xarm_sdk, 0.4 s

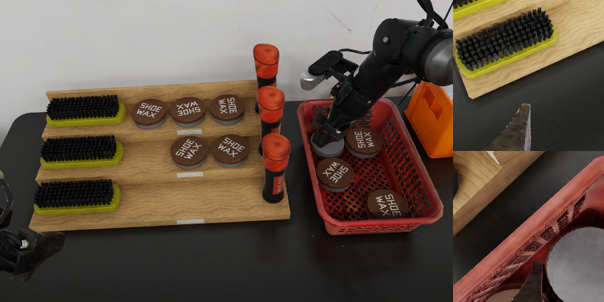R 495 -150 56, 20 25 -95, 74 -67 -3, 76. L 244 290 163, 56 -28 -78, -44 -90 1, 81. Camera 0 34 569, 66 2 -75, -3 -100 -4
right.set_servo_cartesian([494.5, -150.2, 56.3, -178.3, -18.6, 47.3])
right.set_gripper_position(645)
left.set_servo_cartesian([243.6, 290.3, 163.0, 179.6, -39.0, -25.6])
left.set_gripper_position(690)

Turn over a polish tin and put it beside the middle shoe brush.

right.set_servo_cartesian([493.8, -152.2, 35.2, -178.5, -18.6, 50.5])
right.set_gripper_position(643)
left.set_servo_cartesian([247.3, 255.7, 172.7, 167.0, -34.1, -14.1])
left.set_gripper_position(810)
